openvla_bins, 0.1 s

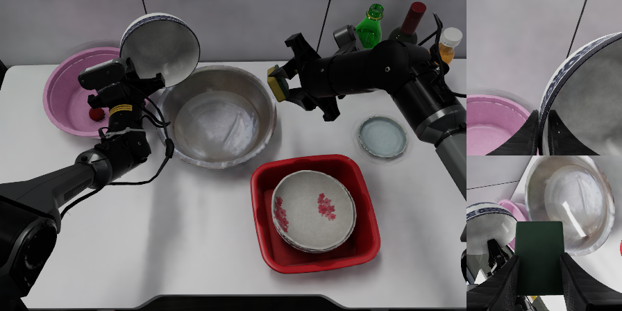R 84 -120 690, -56 -5 83, 50 78 38, 34. L -207 -174 805, -14 -78 61, 95 -27 -12, 8. Camera 846, -2 -45 -89

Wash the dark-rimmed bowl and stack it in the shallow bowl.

118 124 132 132 130 125 0 146 133 127 119 142 126 0
